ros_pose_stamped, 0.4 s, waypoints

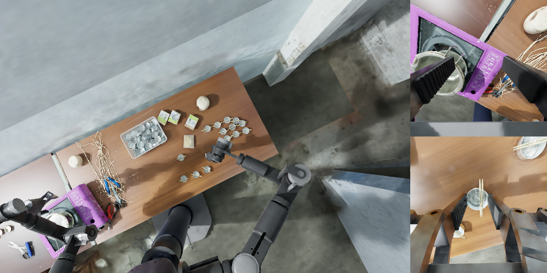R 420 -431 38, 5 -3 -100, -21 -98 2, 36. L 455 431 203, -4 4 -100, 67 -74 -6, 74. Camera 436 -383 1431, 7 -2 -100, -33 -94 0
right_pose: {position: {x: 0.4199, y: -0.4312, z: 0.0385}, orientation: {x: 0.994, y: -0.106, z: 0.025, w: 0.012}}
right_gripper: {position: 0.0361}
left_pose: {position: {x: 0.4547, y: 0.4312, z: 0.2032}, orientation: {x: -0.933, y: -0.358, z: 0.012, w: 0.027}}
left_gripper: {position: 0.0743}

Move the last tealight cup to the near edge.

right_pose: {position: {x: 0.3414, y: -0.4310, z: 0.0310}, orientation: {x: 0.999, y: -0.045, z: -0.002, w: 0.003}}
right_gripper: {position: 0.0340}
left_pose: {position: {x: 0.4552, y: 0.4328, z: 0.2049}, orientation: {x: -0.933, y: -0.358, z: 0.012, w: 0.028}}
